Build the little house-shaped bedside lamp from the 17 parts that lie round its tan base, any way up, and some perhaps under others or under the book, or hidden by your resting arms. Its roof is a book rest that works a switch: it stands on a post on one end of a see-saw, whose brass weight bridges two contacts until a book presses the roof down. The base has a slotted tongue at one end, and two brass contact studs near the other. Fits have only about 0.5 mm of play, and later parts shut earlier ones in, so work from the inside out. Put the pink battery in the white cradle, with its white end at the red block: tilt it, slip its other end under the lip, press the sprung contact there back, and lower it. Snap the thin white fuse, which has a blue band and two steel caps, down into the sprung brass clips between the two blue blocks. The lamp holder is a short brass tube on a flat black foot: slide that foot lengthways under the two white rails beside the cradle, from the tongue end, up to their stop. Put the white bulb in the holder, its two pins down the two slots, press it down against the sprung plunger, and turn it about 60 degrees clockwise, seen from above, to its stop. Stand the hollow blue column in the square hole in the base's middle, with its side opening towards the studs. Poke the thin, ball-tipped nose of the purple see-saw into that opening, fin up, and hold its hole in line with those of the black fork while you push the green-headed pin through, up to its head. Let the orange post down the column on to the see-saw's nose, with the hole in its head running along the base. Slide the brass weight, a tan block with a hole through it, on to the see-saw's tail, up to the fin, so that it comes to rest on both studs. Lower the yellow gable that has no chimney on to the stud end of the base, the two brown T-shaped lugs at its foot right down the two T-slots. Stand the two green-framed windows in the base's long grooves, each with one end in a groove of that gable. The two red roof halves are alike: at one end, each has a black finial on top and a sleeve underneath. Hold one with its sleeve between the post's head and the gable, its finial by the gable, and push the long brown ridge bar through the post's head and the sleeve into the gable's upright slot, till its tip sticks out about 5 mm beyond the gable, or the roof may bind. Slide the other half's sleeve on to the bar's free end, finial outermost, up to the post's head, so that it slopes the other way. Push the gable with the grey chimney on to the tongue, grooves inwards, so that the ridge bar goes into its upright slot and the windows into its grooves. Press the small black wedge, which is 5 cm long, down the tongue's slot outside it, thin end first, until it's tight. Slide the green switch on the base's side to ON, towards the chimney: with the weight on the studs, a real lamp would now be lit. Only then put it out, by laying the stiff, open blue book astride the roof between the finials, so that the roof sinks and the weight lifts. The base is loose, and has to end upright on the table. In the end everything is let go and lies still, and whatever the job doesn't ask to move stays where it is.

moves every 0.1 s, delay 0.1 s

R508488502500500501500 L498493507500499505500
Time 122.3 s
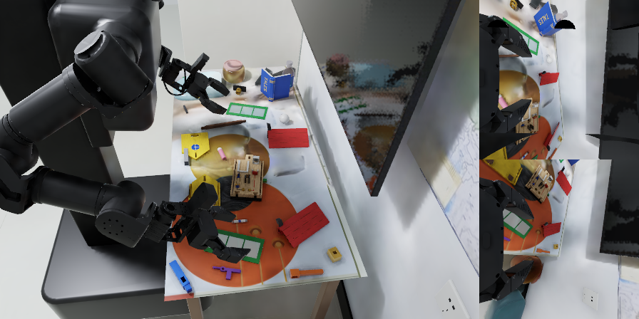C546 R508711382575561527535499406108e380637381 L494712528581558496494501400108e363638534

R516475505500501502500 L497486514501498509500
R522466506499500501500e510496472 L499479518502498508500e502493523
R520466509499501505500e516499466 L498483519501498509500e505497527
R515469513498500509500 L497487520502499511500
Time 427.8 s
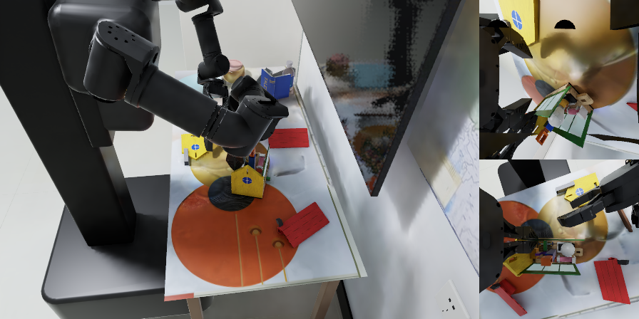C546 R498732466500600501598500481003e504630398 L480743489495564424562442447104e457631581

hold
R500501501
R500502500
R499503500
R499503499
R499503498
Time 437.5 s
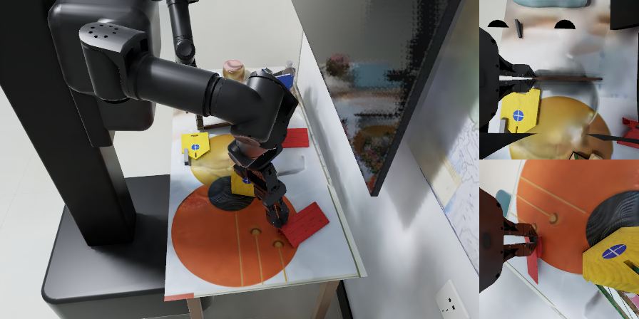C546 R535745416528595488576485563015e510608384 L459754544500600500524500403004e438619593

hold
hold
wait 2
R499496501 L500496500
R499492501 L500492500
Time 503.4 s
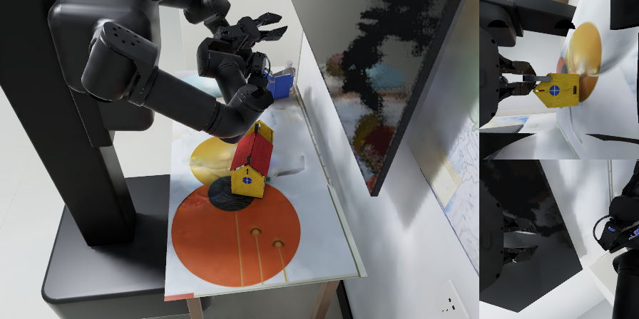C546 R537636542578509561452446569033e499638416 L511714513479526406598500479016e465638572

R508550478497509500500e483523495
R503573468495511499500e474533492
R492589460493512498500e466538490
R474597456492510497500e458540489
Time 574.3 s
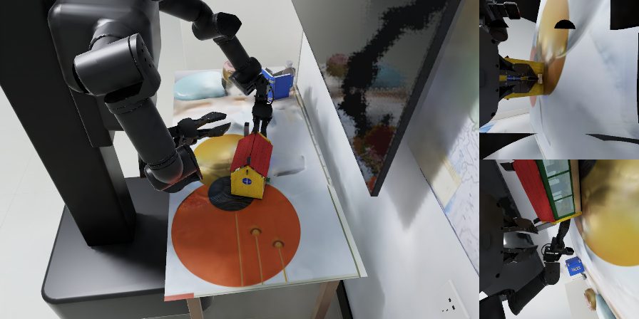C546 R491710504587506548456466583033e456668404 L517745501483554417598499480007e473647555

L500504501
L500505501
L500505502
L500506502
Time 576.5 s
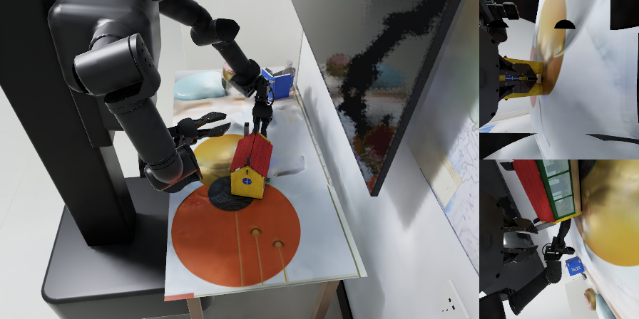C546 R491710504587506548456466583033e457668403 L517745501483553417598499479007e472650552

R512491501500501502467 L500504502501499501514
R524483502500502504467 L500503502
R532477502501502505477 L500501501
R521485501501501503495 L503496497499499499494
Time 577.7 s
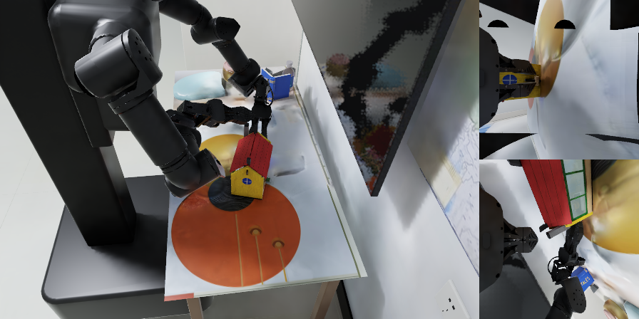C546 R515701498583542536488450586000e473661392 L516747504482555418598501479022e472648554

R520499485503507517500 L509485512
R518500485503507516500 L511481517
R517502485502507516500 L511479521
R517503485502507517500 L512482521498491497526
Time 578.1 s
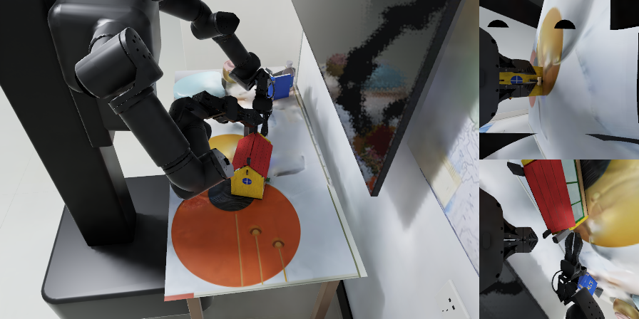C546 R521703493574560530508447585000e477658388 L517742511481555418598502479022e472645558

R517502485503507517500 L513486519498483496526
R516503484503507516500 L507490518498481498519
R515504484503507516500 L507490512498481498507
R514506485503507516500 L506491511498482499500
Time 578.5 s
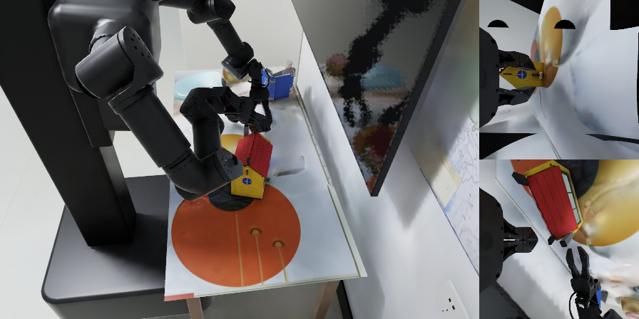C546 R526706486557578525532451581000e480654384 L521739522506555417600498506047e467636572

R514506485502507516500 L507491511497482498500
R513507484502507516500 L508492511497481498500
R514508483502507516500 L506494512498481498500
R513510483502507517500 L507493512498481498500
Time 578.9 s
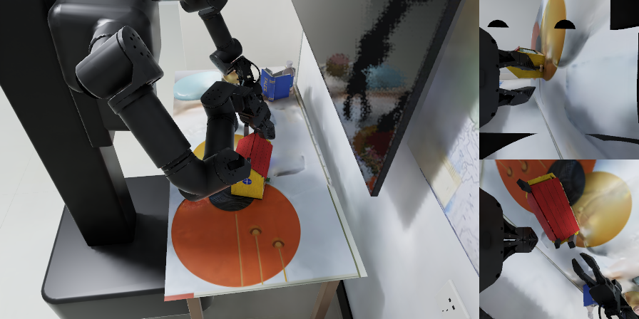C546 R529710481540589524549458576000e482652381 L523737527527553420595496530047e461631580

R513510483503508516500 L507493511498481498500
R513510483503508516500 L508493512498481498500
R510513482502507517500 L507494512498481498500
R510515482502507517500 L507495512498480499500
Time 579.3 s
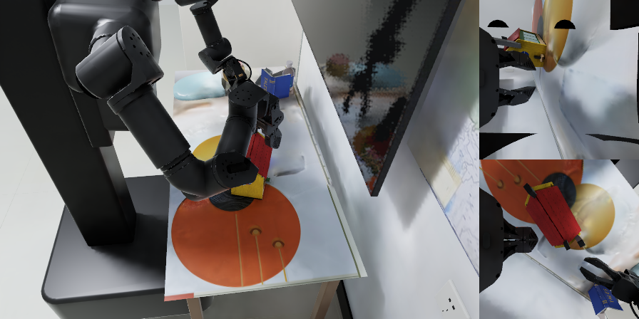C546 R532716474515596524567472568000e484650379 L525736535552551432581494558047e454627585

R510515483502508517500 L505496512498481499500
R508516483501508517500 L505495512498481498500
R507517485502507517500 L505496513498481498500
R505519486502507517500 L505496512498481499500
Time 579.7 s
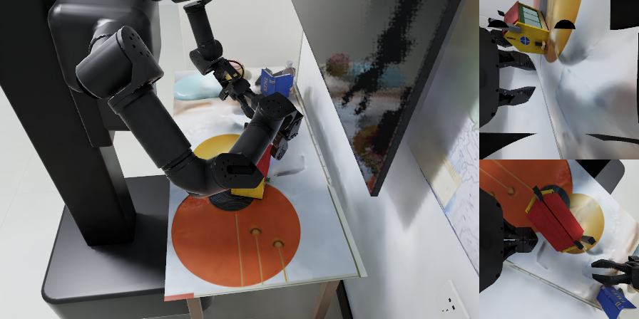C546 R534722468495596526578487561000e485649380 L526735541568550446565493576047e450626587

R505521485502508517500 L507495512498480499500
R501526487502507517500 L507495512498480498500
R499530487502507517500 L506496512498481498500
R494532493502506513500 L505497511498484498500
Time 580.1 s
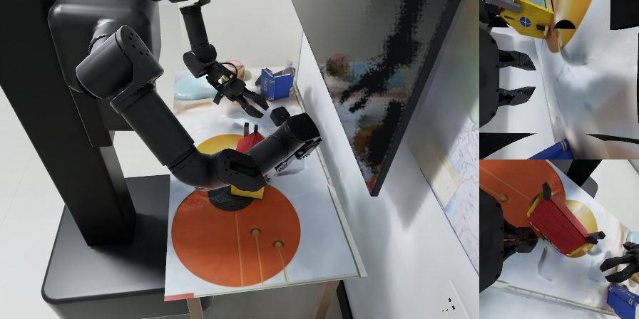C546 R534732463474592530584506554000e487649386 L528734548581549468541493591047e447626588

R491533497501505509500 L505496507498486498500
R487532500501503508500 L505497506498487499500
R491520499500502505500 L506497508498485499500
R497507499 L507496512498481498500
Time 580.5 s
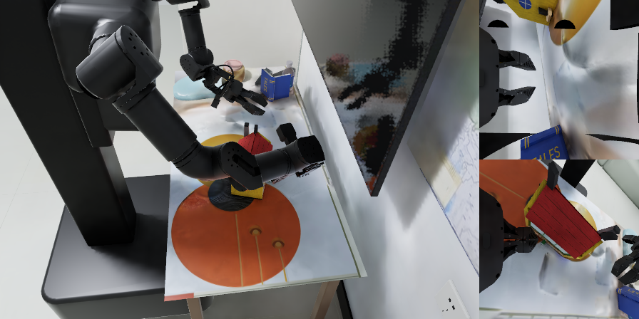C546 R530745461464587533586517548000e488651393 L529734554587547488518493598047e447629587

L506496511498480497500
L506497511498481498500
L506498512498481498500
L506497512498481498500
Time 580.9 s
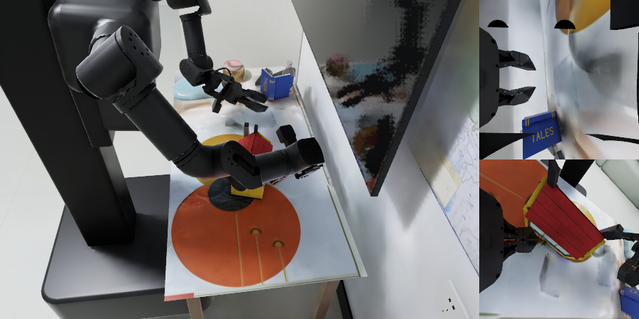C546 R530745461464587533586517548000e488651394 L530733560589545509493493600047e449632585

L505499512498481498500
L506498513498480498500
L506498512499480498500
L506498513499481498500
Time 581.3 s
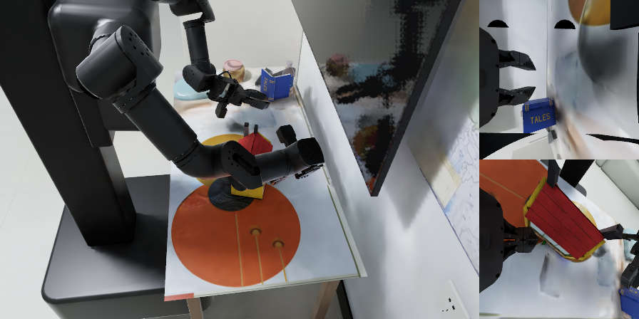C546 R530745461464587533586517548000e488651394 L531733566584544533465494594047e452637581

L505499514498481498500
L505499515498480498500
L505499513499480497500
L505499513499480497500
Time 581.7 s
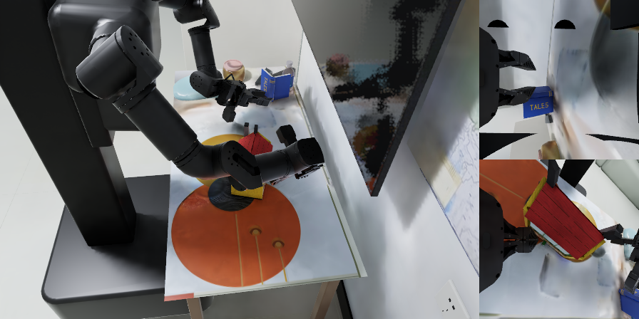C546 R530745461464587534586517548000e488651394 L532733572572542555441496581047e456641576

L504500514498480498500
L505500515499480498500
L504500513499481498500
L503501511499484498500
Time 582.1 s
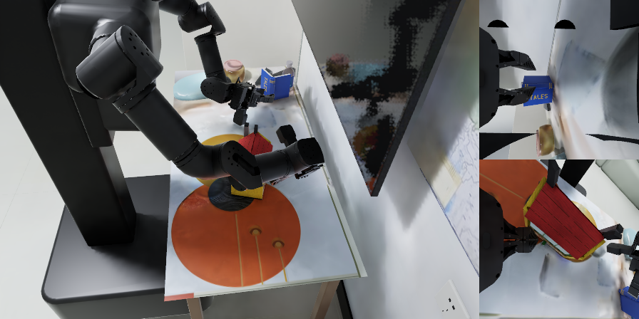C546 R530745461464587534586517548000e488651394 L533733578555541572421498562047e460645569

L503501509499487498500
L502502506499489499500
Re504496498 L501503505499491499500
Re504496498 L501503505499491499500
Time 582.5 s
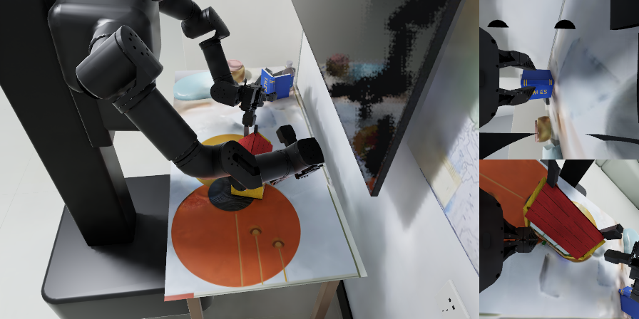C546 R530745462463586535586517548000e488651394 L534734582543541581412499547047e464649563

R500501496 L500504505499491499500
L501503504499491498500
L500502503499494499500
L499501501499497499500
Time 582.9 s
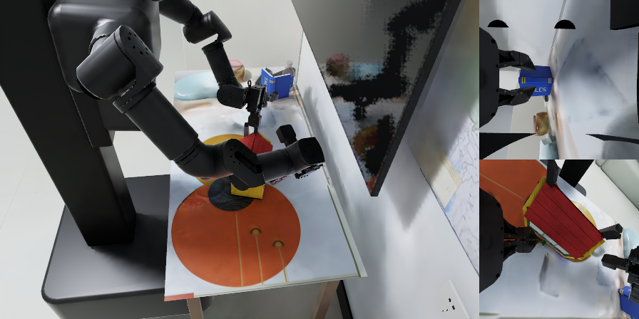C546 R530745462464587534586517548000e489650394 L534735584536541584408500539047e465650560

hold
hold
hold
hold
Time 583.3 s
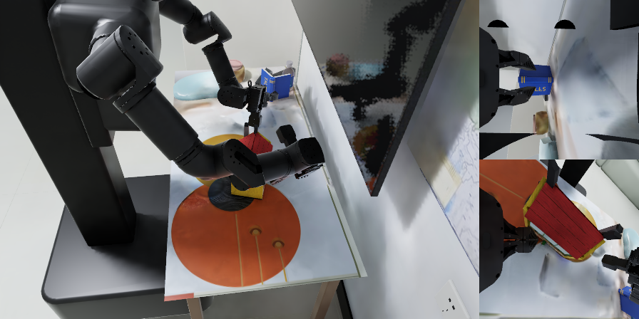C546 R530745461464587534586517548000e489650393 L534735585535541584407501538047e465651559

hold
hold
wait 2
R499502501496506502500
R498505501492512505500
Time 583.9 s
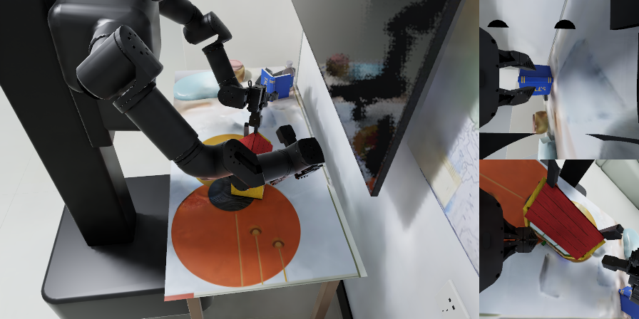C546 R530745461464587533587519546000e488650394 L534735584534541584407501537047e465651559

R497505504491513506500
R497504505491514505500
R498504505491514505500
R497505505491514505500
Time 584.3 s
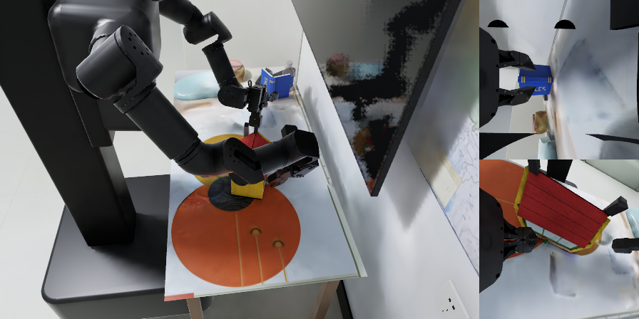C546 R529748461463589528592531524000e488651397 L534735584534541585407501537047e465651559

R498505505491514505500
R500504505491514505500
R500505506495508503500
R499507508
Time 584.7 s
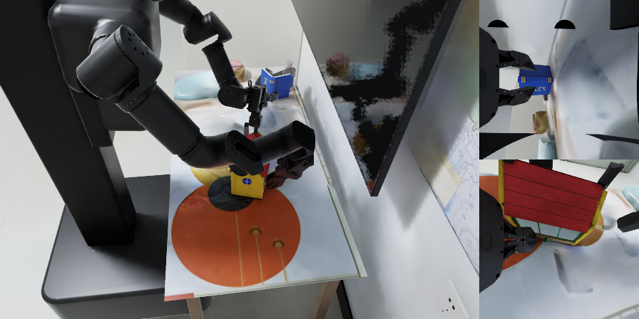C546 R527751462461589524592539502000e488652404 L534735584534541585407501537047e465651559

R500505506
R501501507
R503498508
R503498508e506494504
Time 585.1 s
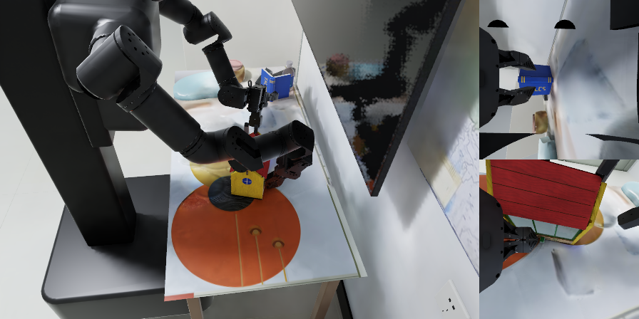C546 R527753464461589524592540500000e488651408 L534735584534541585407501537047e465651559

R503498508e506494503
R504498504
R503498506
R502499508
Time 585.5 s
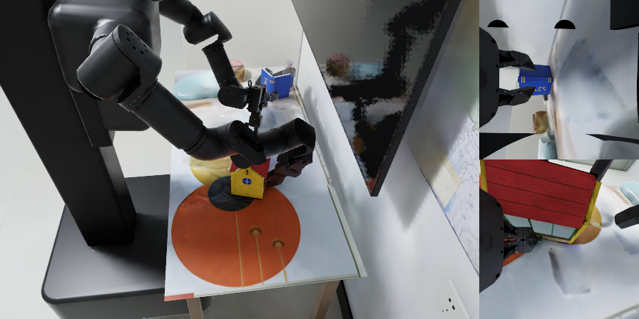C546 R528753466461589524592540500000e490650410 L534735584534541585407501537047e465651559

R503498509
R503498509
R502498506
R501498504
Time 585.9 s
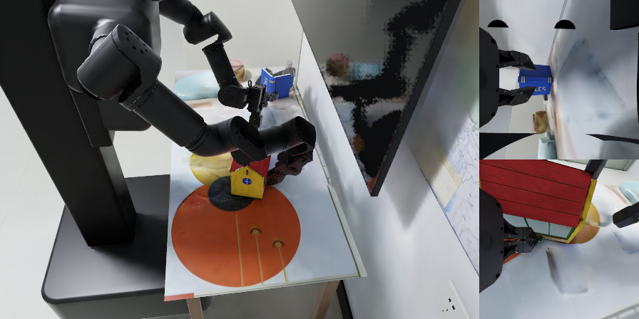C546 R528753468461589524592540500000e490649413 L534735584534541585407501537047e465651559

R501498503
R501498502
R501499502
R501499501
R501499501
R501498502
R501499502
hold
R501499501
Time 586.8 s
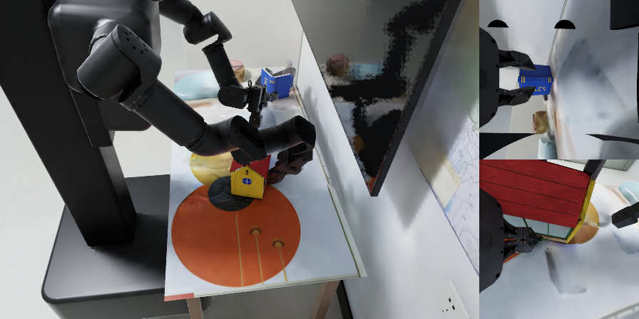C546 R528753468461589524592540501000e490649413 L534735584534541585407501537047e465651559

R501498502
R501498502
R501499501
hold
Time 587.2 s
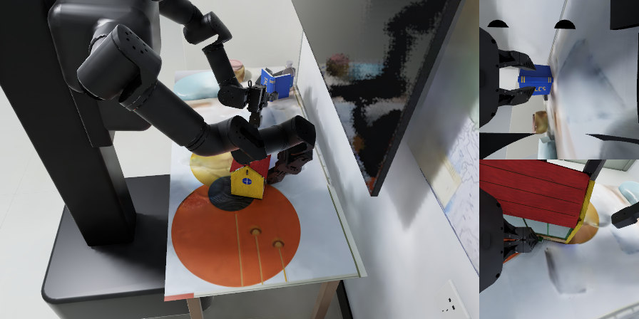C546 R528753469461589524592540501000e490649413 L534735584534541585407501537047e465651559

R501498499 L502500507500498501500
R502498498 L504501514501495501500
R504493495 L508502518501497500500
R506488493 L509505517
R512478490 L505507518
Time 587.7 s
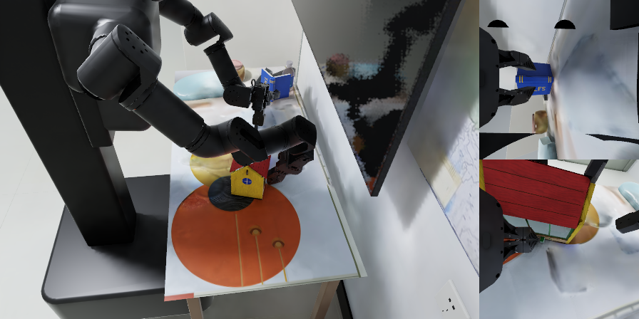C546 R529751467461589524592540501000e491649410 L536736590531541586406500533047e466651557

R516471488 L505508517
R515471482501500495500 L504505512
R511474475501500492500 L502502506
R506478472500500492500 L501501502
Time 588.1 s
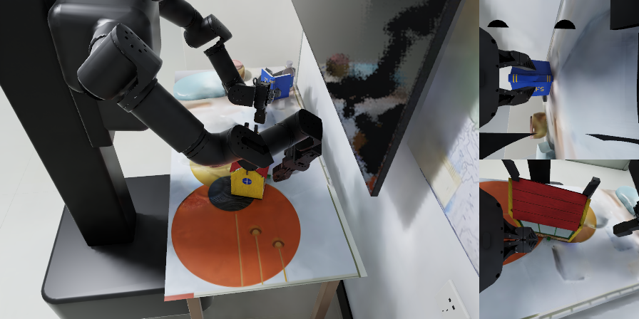C546 R533741461465590524593536501000e491648400 L537739596530541586406500533047e466652556

R502480475500501487500 L501502503
R499480478501501482500 L502502504
R491483481501500482500 L501501503
R490486484501500482500
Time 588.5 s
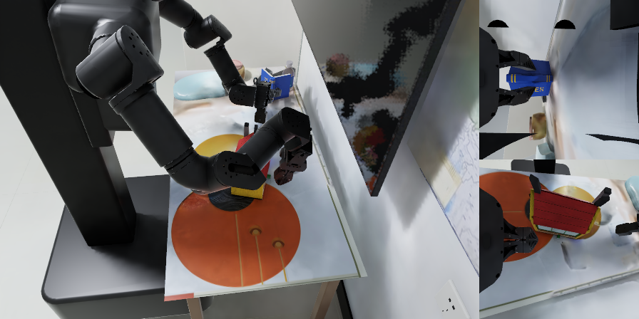C546 R535732450485596525599516499000e484649380 L538739597530541586406500533047e466653556

R489489488501501482500 L500501500500500500460
R488491488500501482500 L501501500500500500460
R486492490500501482500 L501500499500500500462
R486493491501501482500 L500500500500500500479
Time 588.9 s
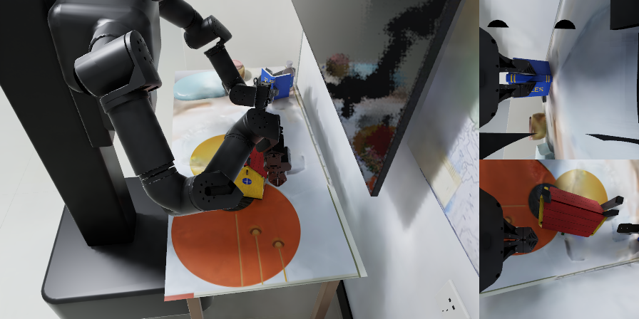C546 R533728445513596525599487498000e472651367 L538740597530541586406500533022e466653555

R485495492501500483500 L500500500500500500479
R485496492500501483500 L501500500500500500479
R485496494500501482500
R482498495500501483500
